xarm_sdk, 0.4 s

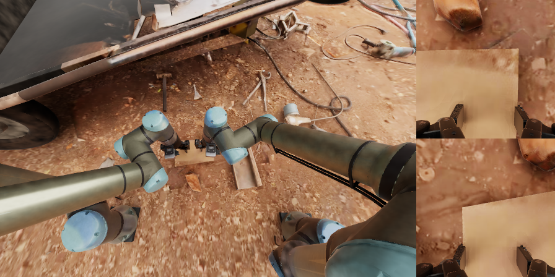R 354 12 57, 0 12 -99, -1 99 12, 61. L 343 158 53, 1 -8 -100, -15 99 -8, 61. Camera 89 -14 759, 43 3 -90, 3 -100 -2
right.set_servo_cartesian([354.5, 12.0, 56.7, 172.8, -0.1, -179.2])
right.set_gripper_position(595)
left.set_servo_cartesian([342.9, 158.4, 52.5, -175.2, -0.3, -171.5])
left.set_gripper_position(591)

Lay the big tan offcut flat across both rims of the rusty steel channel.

right.set_servo_cartesian([353.9, -0.4, 65.0, 172.2, 0.2, -179.0])
right.set_gripper_position(585)
left.set_servo_cartesian([342.4, 137.3, 62.4, -174.2, -0.3, -171.2])
left.set_gripper_position(587)
